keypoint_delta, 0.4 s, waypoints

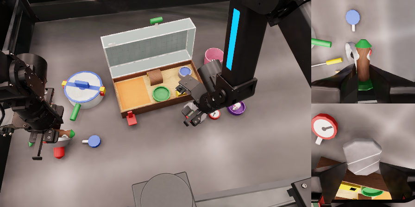R 125 663 338, -25 93 25, -72 -1 -69, 56. L -256 551 216, -9 100 1, 2 1 -100, 20. Camera 713, 0 88 48, 100 0 0

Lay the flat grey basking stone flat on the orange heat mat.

R479461481467499471527499528 L500500500500500520501500480
